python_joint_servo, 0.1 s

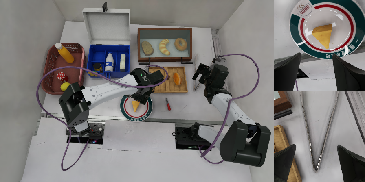R joints -7 72 30 7 9 7, 335 -370 102, 78 -26 -57, -31 -95 0, 85. L joints -61 104 84 -66 -9 -35, 172 30 114, 17 3 -99, -40 -91 -10, 60. Camera -26 25 839, 31 0 -95, 5 -100 2
right.servo_j([-0.114, 1.250, 0.528, 0.121, 0.163, 0.114])
right.gripper.move(0.085)
left.servo_j([-1.062, 1.814, 1.472, -1.147, -0.161, -0.616])
left.gripper.move(0.060)

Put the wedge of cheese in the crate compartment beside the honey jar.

right.gripper.move(0.086)
left.servo_j([-1.075, 1.822, 1.452, -1.163, -0.138, -0.624])
left.gripper.move(0.061)
